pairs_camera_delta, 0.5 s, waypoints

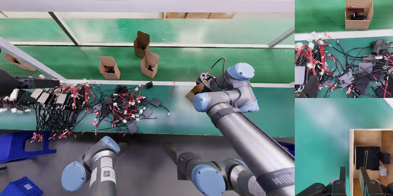R 355 -16 661, -5 28 96, 72 -65 23, 20. L -383 -59 362, 1 -16 99, 100 5 0, 88. Camera 748, -1 -34 -94

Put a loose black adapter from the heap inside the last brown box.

R: position x=-54 y=+0 z=-71 rotation rx=+0.3 ry=+0.1 rz=+0.3 grip=+68
